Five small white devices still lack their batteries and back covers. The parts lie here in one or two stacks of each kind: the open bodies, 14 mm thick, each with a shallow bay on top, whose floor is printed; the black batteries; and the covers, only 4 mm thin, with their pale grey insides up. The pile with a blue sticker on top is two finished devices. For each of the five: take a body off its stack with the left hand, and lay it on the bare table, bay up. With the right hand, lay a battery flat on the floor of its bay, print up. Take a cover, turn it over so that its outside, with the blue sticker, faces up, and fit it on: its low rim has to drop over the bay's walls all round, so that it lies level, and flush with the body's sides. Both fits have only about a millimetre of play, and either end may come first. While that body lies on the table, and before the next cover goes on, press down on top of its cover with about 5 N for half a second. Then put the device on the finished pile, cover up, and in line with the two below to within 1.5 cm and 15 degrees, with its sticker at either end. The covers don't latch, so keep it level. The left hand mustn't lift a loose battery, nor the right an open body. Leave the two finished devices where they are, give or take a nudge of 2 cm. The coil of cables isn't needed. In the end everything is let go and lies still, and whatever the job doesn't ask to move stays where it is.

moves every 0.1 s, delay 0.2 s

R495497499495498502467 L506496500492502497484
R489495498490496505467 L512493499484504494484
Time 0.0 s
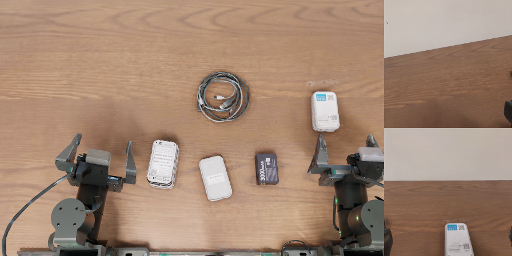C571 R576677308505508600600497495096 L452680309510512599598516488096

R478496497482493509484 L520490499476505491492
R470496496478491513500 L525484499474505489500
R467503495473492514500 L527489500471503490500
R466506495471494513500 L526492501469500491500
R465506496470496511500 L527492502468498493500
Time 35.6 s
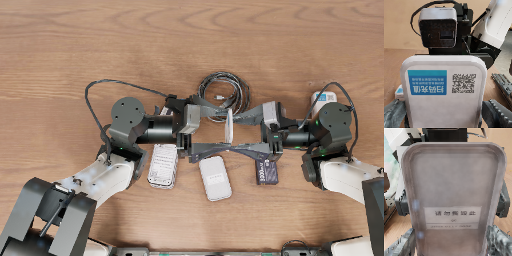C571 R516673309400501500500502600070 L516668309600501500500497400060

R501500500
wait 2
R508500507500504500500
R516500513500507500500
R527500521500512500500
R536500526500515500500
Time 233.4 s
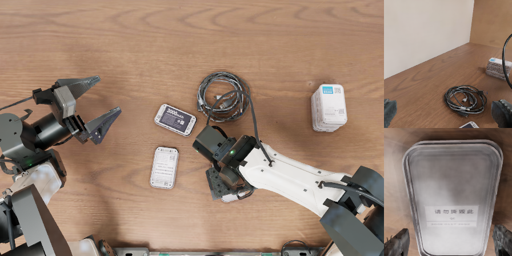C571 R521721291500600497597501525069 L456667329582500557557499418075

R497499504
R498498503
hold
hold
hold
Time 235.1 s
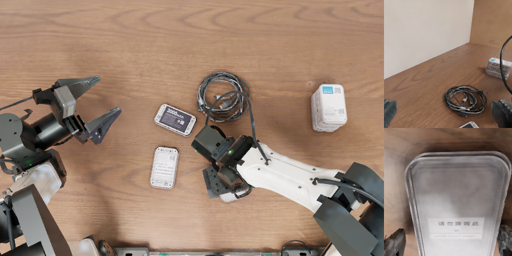C571 R520722292497600498597503525076 L456667329582500557557499418075

hold
hold
hold
hold
hold
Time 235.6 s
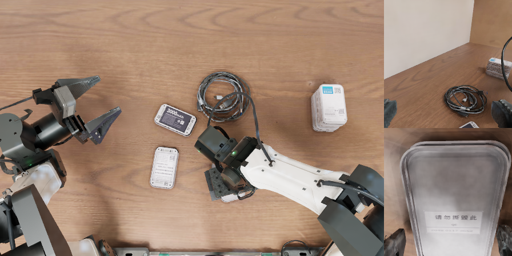C571 R520721291496600497596505526076 L456667329582500557557499418075

R499497502
R498494502501500502500
R498495502
R499496502
R500500500
R501502500500500499500
R501503499
R501503499499500498500
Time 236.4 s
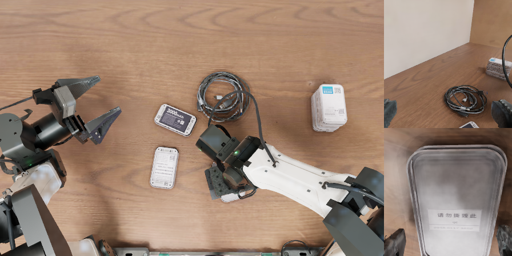C571 R520720292494600498596506526076 L456667329582500557557499418075

R501503499
R500503499
R501503499
R500503499
R500503499
R500503499
R501502500
hold
R499500502
R498499502
R498499501
R498499501
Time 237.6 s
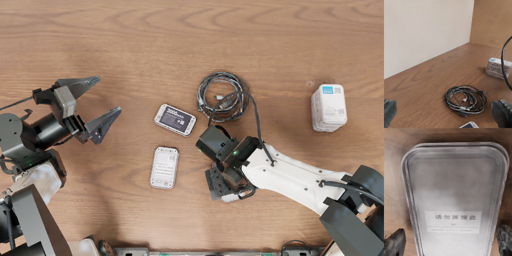C571 R520721291495600497596506526076 L456667329582500557557499418075

hold
hold
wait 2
R500500500500500500488
R500500500500500500488
R500500500500500500494
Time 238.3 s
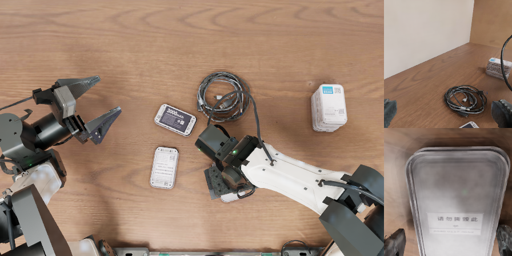C571 R520721292495600497596506526070 L456667329582500557557499418075

hold
hold
hold
R500500500500500500490
R500500500500500500490
R500500500500500500494
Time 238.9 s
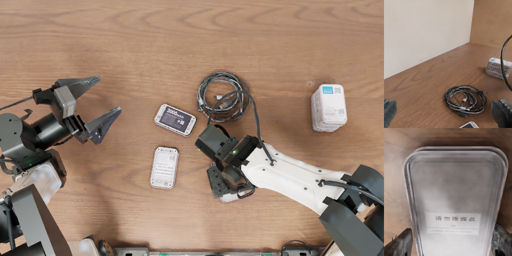C571 R520721292495600497596506526060 L456667329582500557557499418075

hold
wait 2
R503500503500502500500
R505500506500504500500
R507500508500504500500
R509500509500505500500
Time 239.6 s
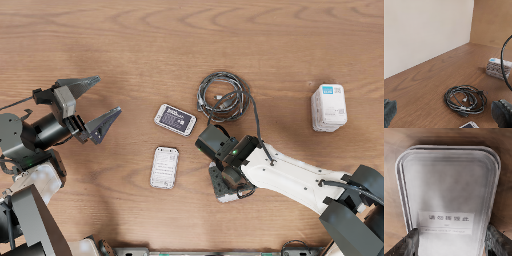C571 R520721292495600497597506525054 L456667329582500557557499418075

R506500507500504500500
R504500503
R502500502
R502500501
R502500501
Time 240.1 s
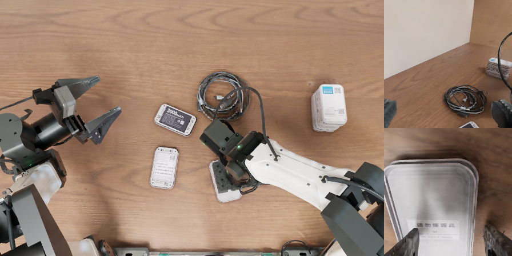C571 R522721294494600498598506521054 L456667329582500557557499418075

R502500501
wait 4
R499497501501500501500
R498493502502500502500
R497490503503500503500
R496487504504500504500
R492486500505499501522
R489486496505498497522
R486487494505498494511
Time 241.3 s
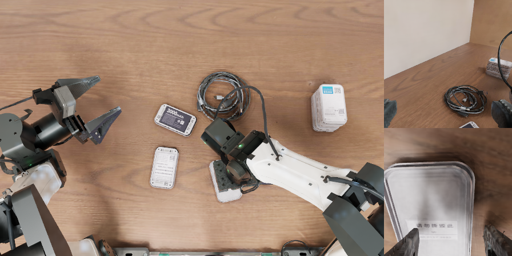C571 R522720295494600498598506520065 L456667329582500557557499418075

R484489494506497493500
R489495498505499494500
R496501500504500496500
R501507500502500496500
R503511499500500495500
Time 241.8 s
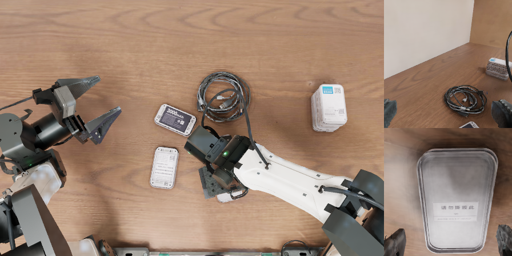C571 R518717292500600502597499522075 L456667329582500557557499418075

R504512497499499494500
R503510497499499495500
R500506498500498497500
R499504498
R499503499
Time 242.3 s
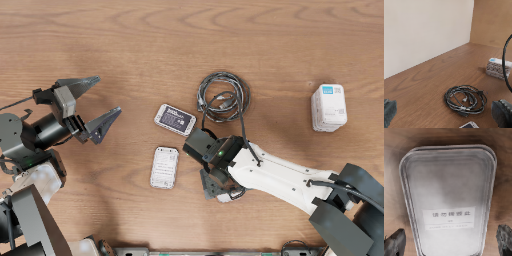C571 R519720291505600499598495521075 L456667329582500557557499418075

R499503499
R500503498
R500503498
R500503498
R500503498
R500503498
R501502499
R501502499
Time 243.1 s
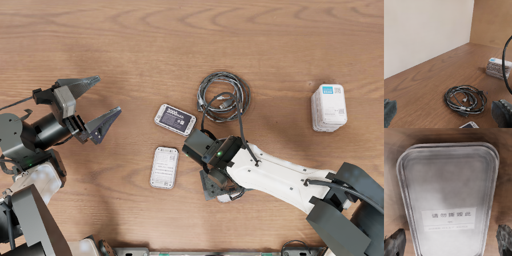C571 R519720291506600499597494522075 L456667329582500557557499418075

hold
hold
hold
R501501499
R501501499
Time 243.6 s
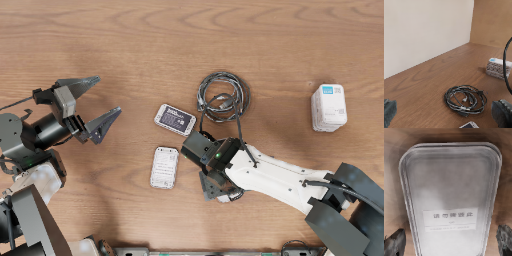C571 R519721291507600500597493523075 L456667329582500557557499418075

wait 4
R500500500500500499490
R500501500499500499490
R500500500500500500483
R500499500500500500488
R500498501500500500494
R499498501500501500495
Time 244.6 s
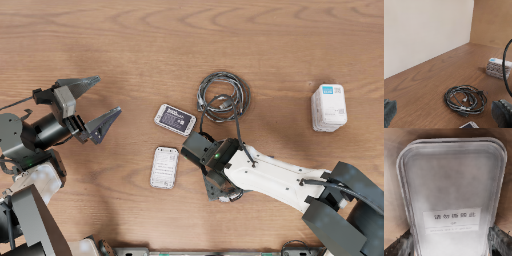C571 R519721291508600500597493523059 L456667329582500557557499418075

R499498501500500501495
R498498501500500501505
R498494502501500502500
R496490503502500503500
R494486505504500505500
R492481506505500507500
R493482505505500506500
R495487504503500504500
R497492503502501503500
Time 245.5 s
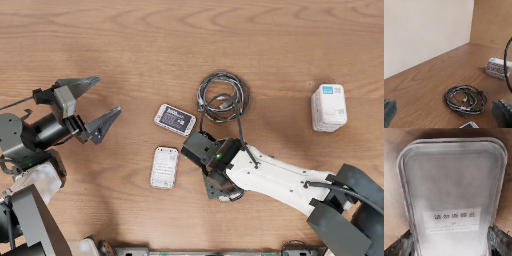C571 R518719291505600502597495523059 L456667329582500557557499418075

R497493503502500503500
R497493502
R498493502
R498493502
R499495501
R499498500
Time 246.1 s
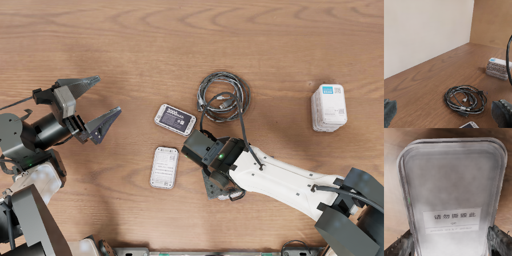C571 R518717292503600503597496523059 L456667329582500557557499418075

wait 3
R501505499498500498500
R501510497497500496500
R501513497497500496500
R502516497496500495500
R502515497496500495500
R502513497497500496500
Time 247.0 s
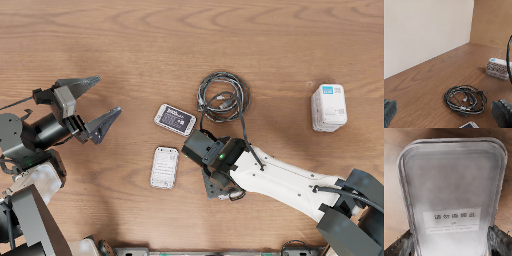C571 R518718292504600503597496523059 L456667329582500557557499418075

R500510498498500497514
R500508498498500497513
R500508498498500497508
R499508499
R499507499
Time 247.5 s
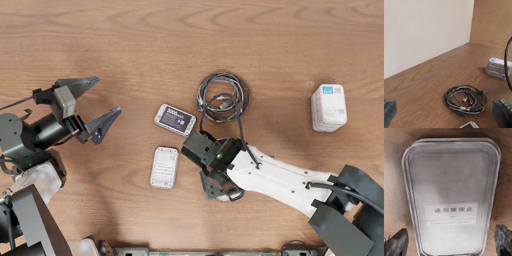C571 R519720291506600501597494523071 L456667329582500557557499418075

R499507499
R499505501499500500500
R499501503499500503500
R499500505499499505500
R498500505498499507500
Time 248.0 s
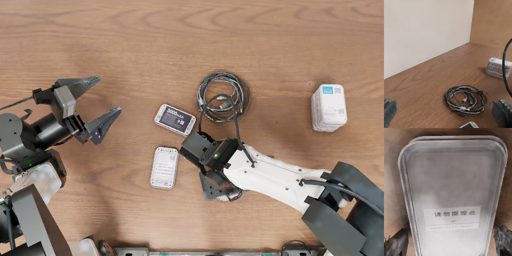C571 R519721291507600500597493523071 L456667329582500557557499418075

R499501504498499506500
R501502500498499504500
R501501498498499502500
R502501497
R502501498498499502476
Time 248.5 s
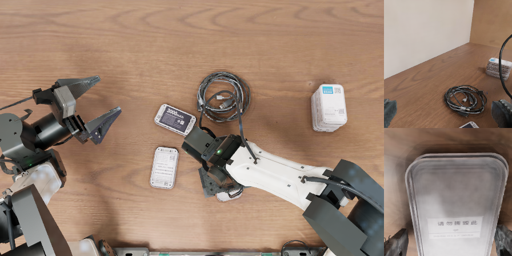C571 R518721293503600500597497524071 L456667329582500557557499418075

R502501498498499502476
R503501498499499501488
R503502498499499501489
R504502498499500500490
R504502498499500499490
